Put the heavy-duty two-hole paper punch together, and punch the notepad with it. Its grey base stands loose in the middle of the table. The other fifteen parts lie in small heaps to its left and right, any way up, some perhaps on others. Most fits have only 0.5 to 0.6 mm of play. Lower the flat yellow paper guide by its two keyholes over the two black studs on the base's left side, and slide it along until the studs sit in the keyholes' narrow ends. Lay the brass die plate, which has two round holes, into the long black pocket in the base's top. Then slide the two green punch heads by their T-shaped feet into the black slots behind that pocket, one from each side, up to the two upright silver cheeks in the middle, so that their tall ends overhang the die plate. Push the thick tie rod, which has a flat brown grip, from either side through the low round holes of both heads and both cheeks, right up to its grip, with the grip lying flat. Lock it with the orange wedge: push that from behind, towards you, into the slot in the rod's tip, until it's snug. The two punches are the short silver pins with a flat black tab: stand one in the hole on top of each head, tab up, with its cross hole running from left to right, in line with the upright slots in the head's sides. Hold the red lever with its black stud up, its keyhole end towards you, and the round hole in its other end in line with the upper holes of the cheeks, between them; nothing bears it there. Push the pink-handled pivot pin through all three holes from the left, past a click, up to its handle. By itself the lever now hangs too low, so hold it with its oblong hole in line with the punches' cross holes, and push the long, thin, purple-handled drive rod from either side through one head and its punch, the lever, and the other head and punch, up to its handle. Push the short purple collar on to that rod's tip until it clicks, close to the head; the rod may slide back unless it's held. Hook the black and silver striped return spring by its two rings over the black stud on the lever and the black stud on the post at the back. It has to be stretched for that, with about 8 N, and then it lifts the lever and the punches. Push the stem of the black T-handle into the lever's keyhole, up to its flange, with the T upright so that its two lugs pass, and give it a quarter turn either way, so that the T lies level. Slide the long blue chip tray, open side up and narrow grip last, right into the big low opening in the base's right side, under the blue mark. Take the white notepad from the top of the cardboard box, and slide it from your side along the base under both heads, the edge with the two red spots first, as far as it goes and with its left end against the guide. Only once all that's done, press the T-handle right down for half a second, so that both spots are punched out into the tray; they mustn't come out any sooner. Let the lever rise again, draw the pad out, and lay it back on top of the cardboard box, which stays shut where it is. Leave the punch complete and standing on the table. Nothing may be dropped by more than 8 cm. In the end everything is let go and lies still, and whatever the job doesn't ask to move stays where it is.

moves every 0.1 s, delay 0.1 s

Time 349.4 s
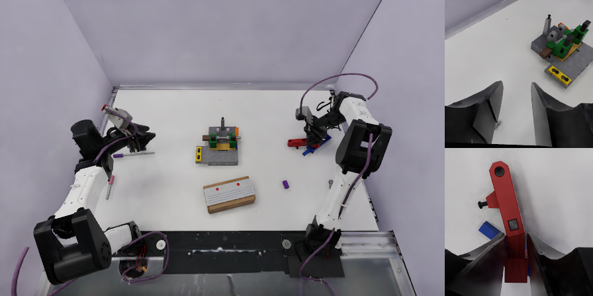C559 R593706381451587507528509596024 L438663365569516571572502430039

hold
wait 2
R507484498499502500490 L515503499510505509510
R514467494498504500490 L530506498519510517510
R503457492496505498490 L544506495527515523507
R490455490494505496490 L548502493533518526500
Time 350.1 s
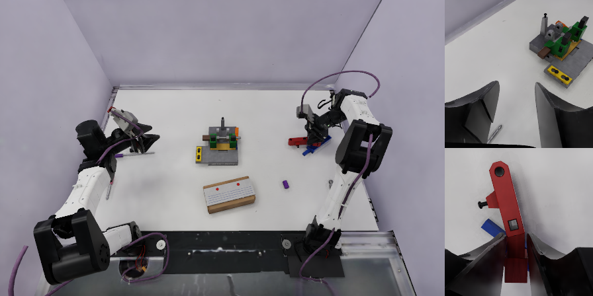C559 R594702381451587507529509595024 L444664364572516567566511426048

R469453483492508495490 L545496494537517525500
R454445480492511493490 L545494494539517524500
R441436478494513493490 L546503494538517521500
R439428478497515493490 L548511495536517520500
R440429479499517494490 L548512493538517518500
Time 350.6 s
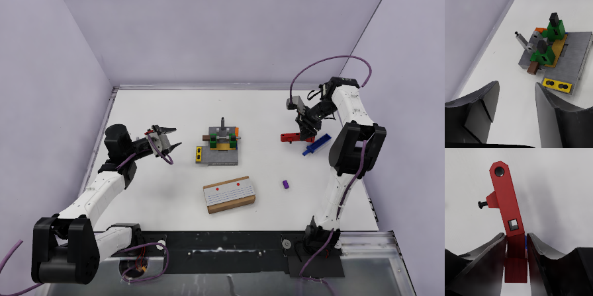C559 R579688377454589500534517593024 L465665360585513551537554424048

R440436479499518494490 L549511492539517516500
R436447482501520496490 L548509487541518513500
R432454486503520498490 L548507484543519510500
R429467484502521500490 L537508488535514506500
R427475485503522501490 L527508492527510503500
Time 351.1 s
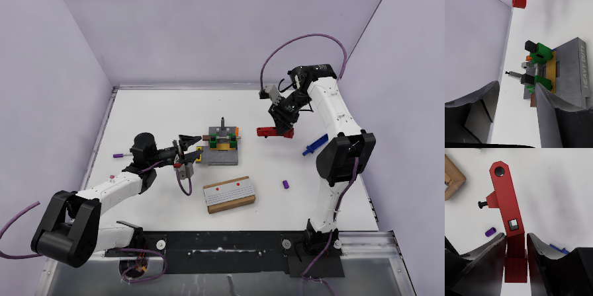C559 R550671369459591502545519587024 L485671354595511531507585447048

R425484485503522503490 L512501498519504500500
R423491486504522505490 L504496501513501499500
R424498485504521507490 L501496501508500499500
R426501486504519510490 L501498500505500500500
R439501487504515509490
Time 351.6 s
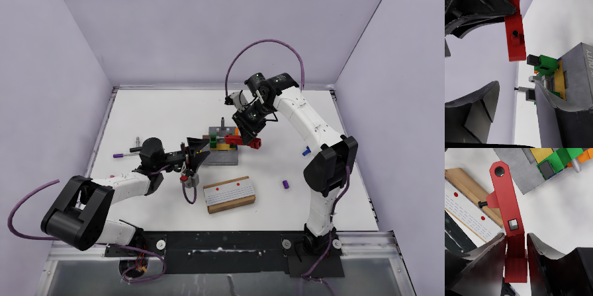C559 R520671358459591502557524579024 L490671353596507526503593463048

R450499489505510509490 L500504499
R470492499507508508490 L500504499
R484488507508507506490 L500504500
R494484512509506506490 L500503500
R496483512509505506490
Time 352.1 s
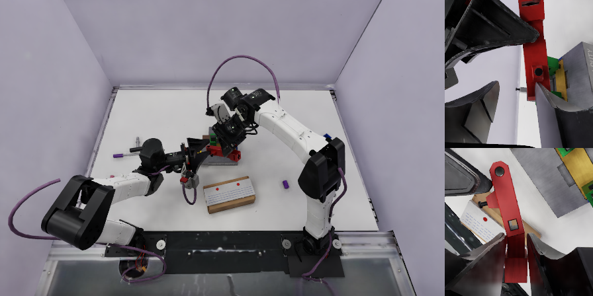C559 R505676350456590501561529574024 L490672352596507526503594465048

R498483512509505505490
R498483511508504505490
R499484510508503504490
R499489508506502503490
R499496505503501502490
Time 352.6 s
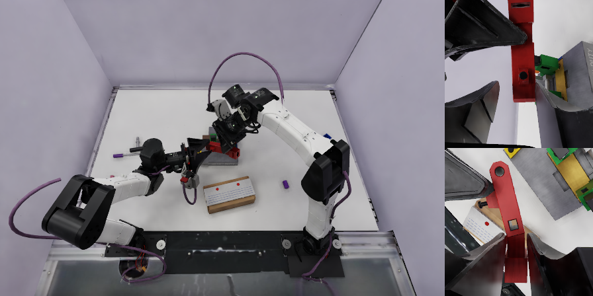C559 R504672352453588507562527574024 L490672353596507526503594465048

R500502503
R501505502
R501505501
R501504501
R501504501
R500504500
R500504500
R500504500
R500504500
R500504500
R500504500
R500503500
R500503500
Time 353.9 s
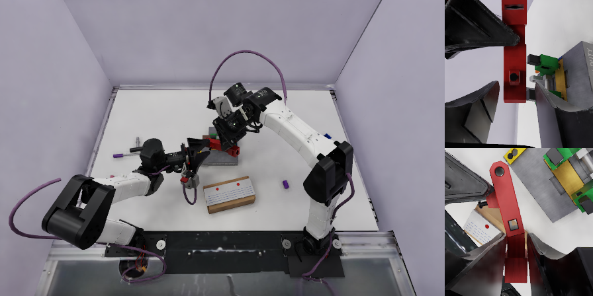C559 R504671353452587510562526574024 L490672353596507526503594465048

R500502499
hold
hold
hold
L506502502498498499500
L511504504496496499500
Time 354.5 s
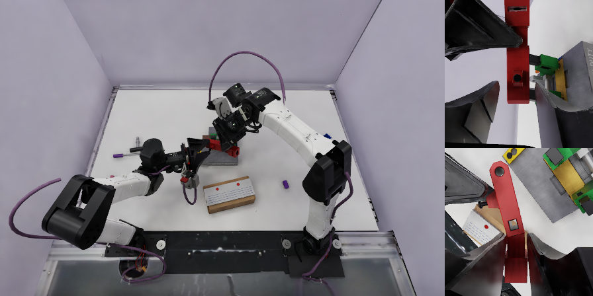C559 R504672353452587509562527574024 L490672353596507526503594465048

L511504504496496499500
L511501507497496499500
L508496509500497498500
L510494510501498498500
L508493509
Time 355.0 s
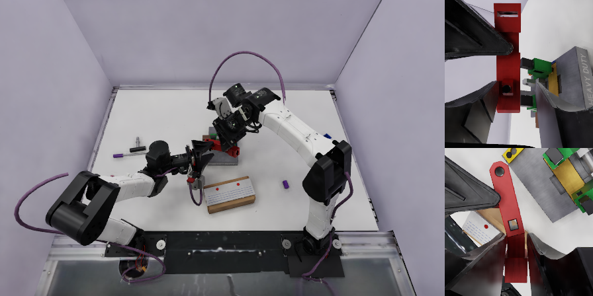C559 R504672353453588509563526573024 L494675352596509528503592461048

L509492509
R498498500 L509492508
R498498500 L512492509
R498498500 L512492508
R498498500 L509491508
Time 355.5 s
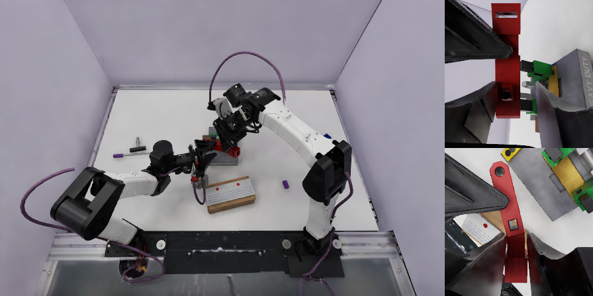C559 R504672353453588509563526573024 L496676353595509529503592461048

R498498501 L506491507
R498498501 L504491506
R498498501 L504491506
R498498501 L504490506
R498498501 L504491506
R499498501 L503491505
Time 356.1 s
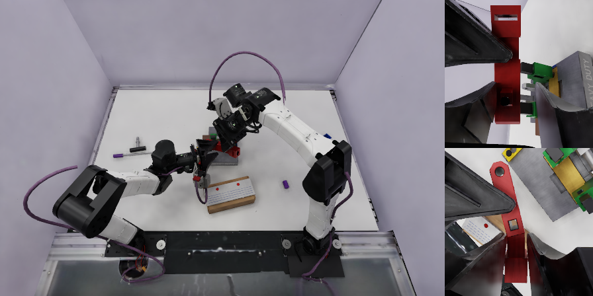C559 R504672353453588509563527573024 L498675354595509529503592461048

R500499501 L502493504
L501496502
L500497501
hold
hold
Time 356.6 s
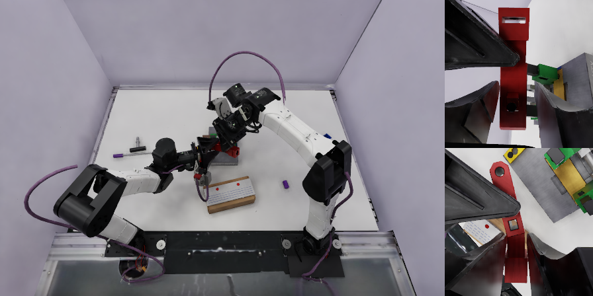C559 R504672353452587509562527574024 L498674355595508529504592461048

L500499500501500499460
L500498500501500499460
L500499500501500500463
L500500499500500500471
L500499499500500500471
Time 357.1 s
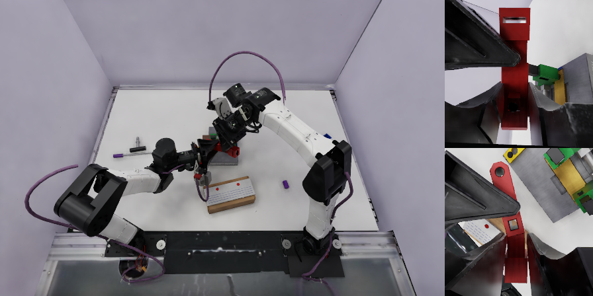C559 R504672353452587509562527573024 L498674355595507529505592462030

L500499500500500500471
L500499500
L500499500
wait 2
R502500496499498499514
R504501492498496498510
R504501492498496498509
R504503492497497498500
R511490494498499499500
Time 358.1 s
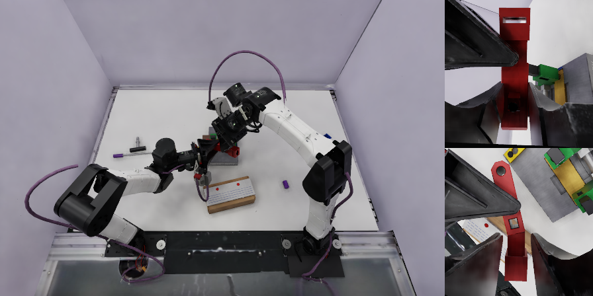C559 R504672353452587508561526574034 L498674355595507529505592462030

R518475496499501500500
R517472497
R514475495
R508486490
R505494487497498499500
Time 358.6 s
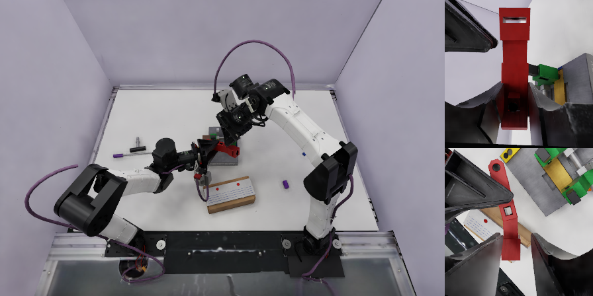C559 R508665355452587511563525573034 L498674355595507529504592462030

R504498488497498499500
R503499489498498499500
R502498490
R502498491
R503498492
